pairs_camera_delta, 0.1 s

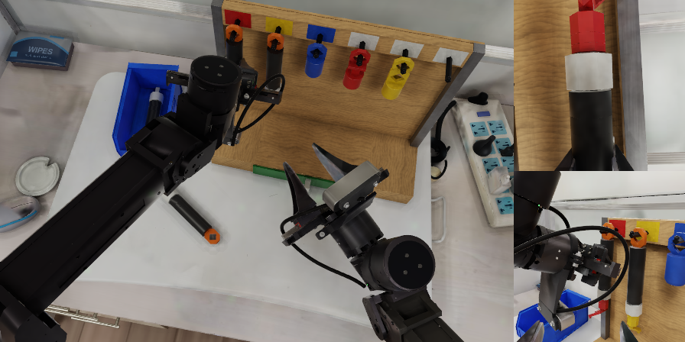R 64 -15 618, -56 -81 17, 82 -52 25, 48. L -35 -174 712, 19 -66 73, -98 -20 6, 24. Camera 817, 0 -41 -91

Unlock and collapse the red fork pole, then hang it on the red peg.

R: position x=+0 y=+0 z=+0 grip=+1 | L: position x=+0 y=+0 z=+1 rotation rx=+0.3 ry=+0.0 rz=+0.1 grip=-24
